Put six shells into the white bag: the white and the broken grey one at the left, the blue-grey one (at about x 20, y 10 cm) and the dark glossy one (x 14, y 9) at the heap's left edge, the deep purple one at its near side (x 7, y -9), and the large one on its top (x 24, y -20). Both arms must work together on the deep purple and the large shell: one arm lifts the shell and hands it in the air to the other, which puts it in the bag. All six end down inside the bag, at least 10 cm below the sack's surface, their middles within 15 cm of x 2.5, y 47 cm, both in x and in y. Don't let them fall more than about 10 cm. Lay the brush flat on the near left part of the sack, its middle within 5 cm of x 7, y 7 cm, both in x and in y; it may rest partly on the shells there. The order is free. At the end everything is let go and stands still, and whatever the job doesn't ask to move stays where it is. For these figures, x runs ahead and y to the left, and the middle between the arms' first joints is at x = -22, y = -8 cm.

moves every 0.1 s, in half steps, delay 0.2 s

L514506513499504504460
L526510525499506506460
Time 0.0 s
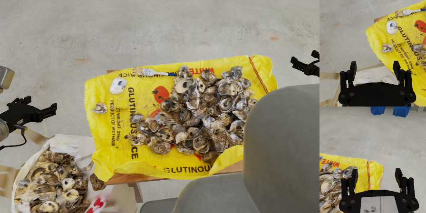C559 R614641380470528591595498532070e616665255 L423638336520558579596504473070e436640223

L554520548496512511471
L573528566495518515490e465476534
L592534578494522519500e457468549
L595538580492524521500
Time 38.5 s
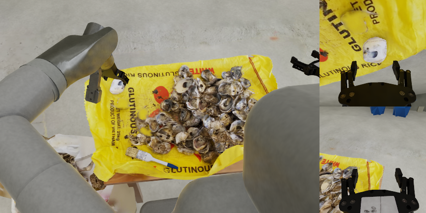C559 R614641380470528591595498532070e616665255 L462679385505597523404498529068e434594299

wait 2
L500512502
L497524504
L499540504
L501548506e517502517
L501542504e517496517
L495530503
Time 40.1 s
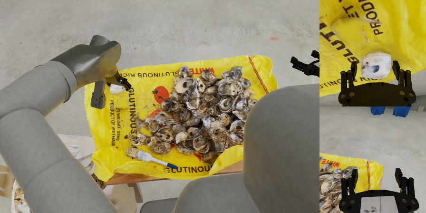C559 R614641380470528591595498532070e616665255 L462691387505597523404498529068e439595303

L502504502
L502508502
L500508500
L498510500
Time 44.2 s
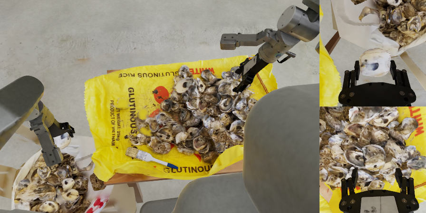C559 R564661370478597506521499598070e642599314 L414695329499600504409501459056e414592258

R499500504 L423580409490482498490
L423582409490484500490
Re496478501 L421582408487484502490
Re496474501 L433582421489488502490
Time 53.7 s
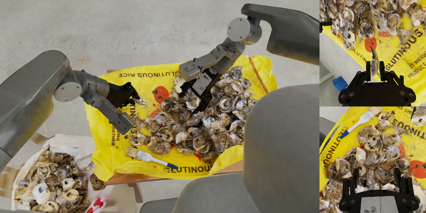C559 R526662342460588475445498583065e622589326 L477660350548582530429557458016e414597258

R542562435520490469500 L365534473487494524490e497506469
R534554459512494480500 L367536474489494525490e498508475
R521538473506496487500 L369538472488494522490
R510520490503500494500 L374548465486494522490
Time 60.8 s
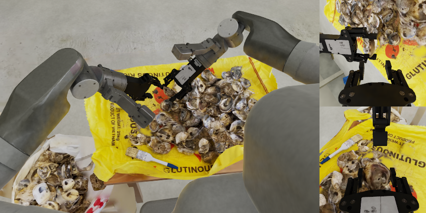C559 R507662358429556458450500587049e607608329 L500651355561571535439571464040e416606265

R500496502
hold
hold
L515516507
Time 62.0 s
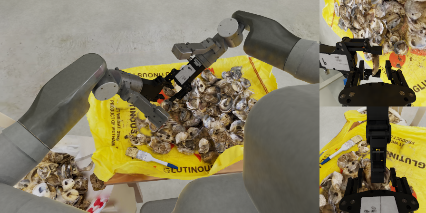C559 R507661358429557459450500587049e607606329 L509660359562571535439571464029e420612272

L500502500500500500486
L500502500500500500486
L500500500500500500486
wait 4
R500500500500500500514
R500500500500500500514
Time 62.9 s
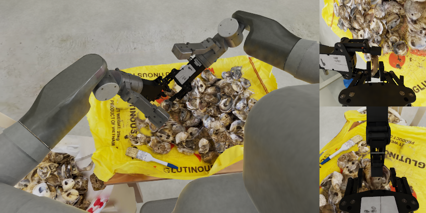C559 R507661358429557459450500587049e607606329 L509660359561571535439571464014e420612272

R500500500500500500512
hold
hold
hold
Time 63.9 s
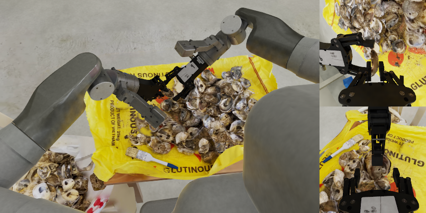C559 R512658360430558459450500587062e612603328 L503657356560572534438570463014e418609268

R620468512508516481500 L375524473490496521490
R629472505510518479500 L369532474488494522490
R628476503510516479500 L367534474488494522490
R622476502510516479500 L369532474490496523490
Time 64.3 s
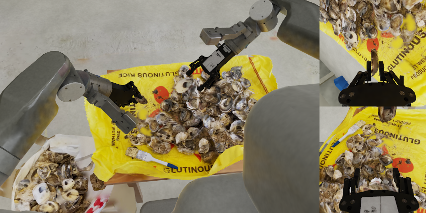C559 R535651364433568469459501591062e627596323 L479661351549582530430558458014e415604259

R620476501510516479500 L367534474489496525490e497494469
R602478498508514481500 L369536472488494522490e499498473
R586482499507512485500 L371538471488494520490
R559488499504508491500 L374546465488494522490
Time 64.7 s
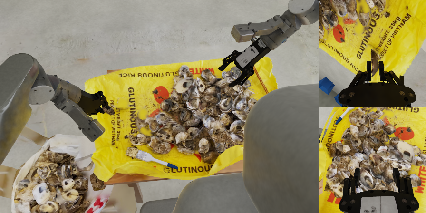C559 R558647365441578481470501595062e642589314 L453667345535590525423543452014e414601252

R543492498503506492500e518474479 L377550459488496522490
R521498498e506474489 L389562449486496520490
R508498499 L394570444485496518490
L408580437485496516490
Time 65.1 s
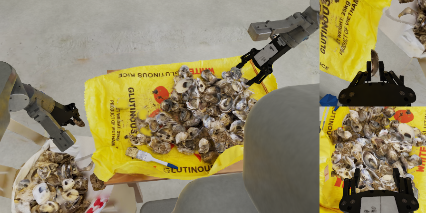C559 R566645365444582485474500597062e647585309 L431675339521596519419529448014e414600249

L415588432485496514490
L426596426485498514490
Re494480501 L435598423486498512490
Re494476501 L441600420486496510490
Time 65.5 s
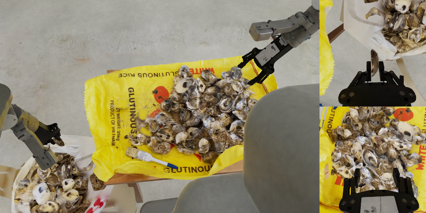C559 R567645365445582486474499597062e648583308 L411693326509599510418513445014e414600247

L441602420484496509490
L457598433486498508490
L468592450491498506490
L483584469493500503490
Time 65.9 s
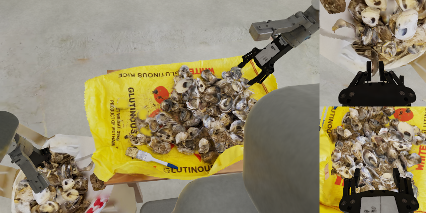C559 R567645365445582486474499597062e647581308 L400712313502600502418503443014e414603248

Re492478501 L491580480e509552516
Re492476501 L499562492e510546512
L503546492
L501524496500498502528
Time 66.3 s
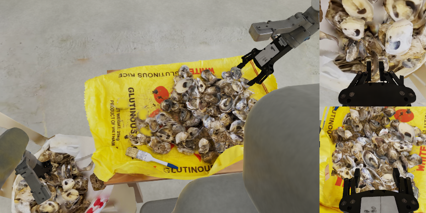C559 R567646364445582485474500597062e647580308 L397727309501600500418500443014e415610251

L500508498500500502528
L501502496498500500523
L503502496498500500507
hold
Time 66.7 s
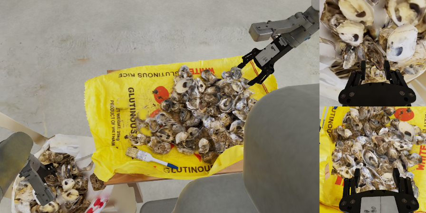C559 R567646364445582485474500597062e646579308 L397730309500600499418500442039e416613251

hold
hold
hold
hold
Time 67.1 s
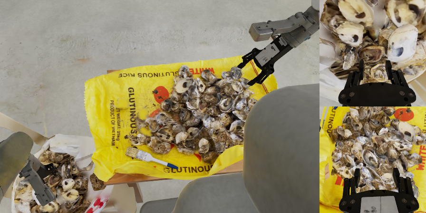C559 R567645364445582486474499597062e646578308 L397730308500600499418499442041e416612251

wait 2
L500484500
L500466500
L496432509
L496408520
L500396545
L505398560
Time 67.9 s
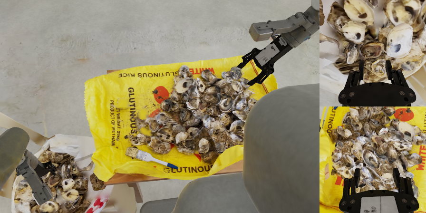C559 R567645364445582486474499597062e646578308 L398719309500600498419499442041e415608250

L509412565
L506428556
L507452542
L504466531
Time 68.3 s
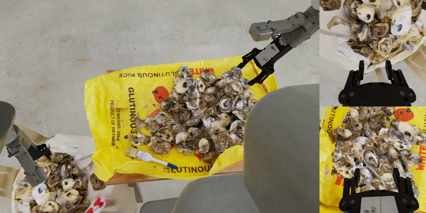C559 R567645364445582486474499597062e646578308 L400702319500600498419499442041e414605250

L501482514
L497492508
L496498501
L496498501
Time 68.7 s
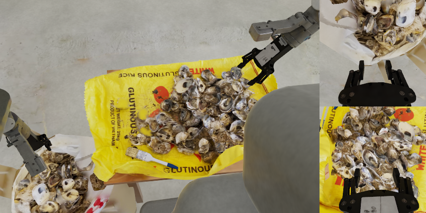C559 R567645364445582486474499597062e646578308 L401698323500600499418499442041e414605251

hold
hold
hold
hold
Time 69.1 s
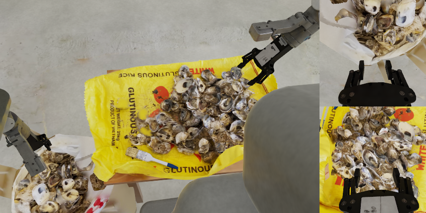C559 R567645364445582486474499597062e646578308 L400698323500600499418499442041e414605251

hold
hold
hold
hold
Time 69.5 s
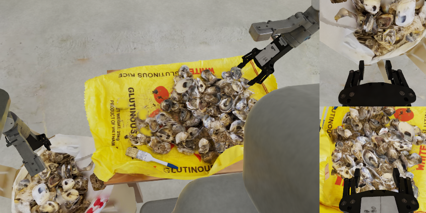C559 R567645364445582486474499597062e646578308 L400698323500600499418499442041e414605251

hold
hold
hold
hold
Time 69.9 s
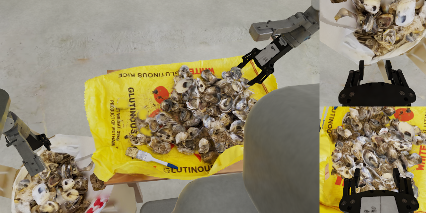C559 R567645364445582486474499597062e646578308 L400698323500600499418499442041e414605251

done
